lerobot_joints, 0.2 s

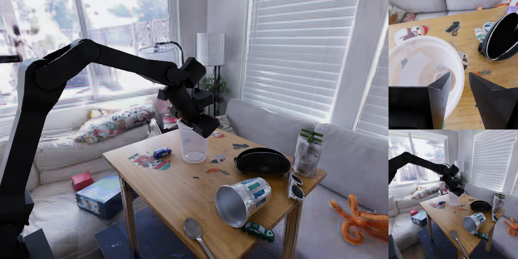R joints 0 117 98 -36 2 11, 528 -9 122, 57 -4 -82, -18 -98 -8, 28. Camera 60 -449 402, 64 66 -39, 71 -70 -1
{"j1.pos": -0.4, "j2.pos": 117.1, "j3.pos": 98.1, "j4.pos": -36.4, "j5.pos": 1.7, "j6.pos": 10.8, "grip.pos": 32}

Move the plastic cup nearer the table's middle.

{"j1.pos": -0.4, "j2.pos": 117.1, "j3.pos": 98.0, "j4.pos": -36.4, "j5.pos": 1.7, "j6.pos": 10.8, "grip.pos": 18}
